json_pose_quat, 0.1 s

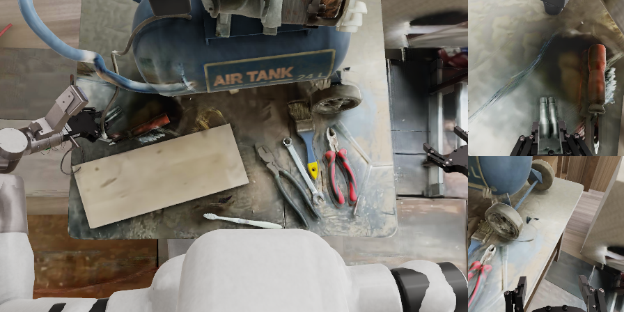R 263 -448 160, 77 31 -56, 37 -93 0, 70. L 424 302 19, 36 -61 -71, -86 -51 1, 25. Camera 104 15 1100, 18 -2 -98, -10 -99 0
{"right": {"position": [0.263, -0.448, 0.160], "rotation": [0.089, -0.867, -0.167, -0.461], "gripper": 0.070}, "left": {"position": [0.424, 0.302, 0.019], "rotation": [0.191, 0.804, -0.456, 0.330], "gripper": 0.025}}

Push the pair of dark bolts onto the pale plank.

{"left": {"position": [0.425, 0.301, 0.047], "rotation": [0.191, 0.802, -0.456, 0.334], "gripper": 0.000}}
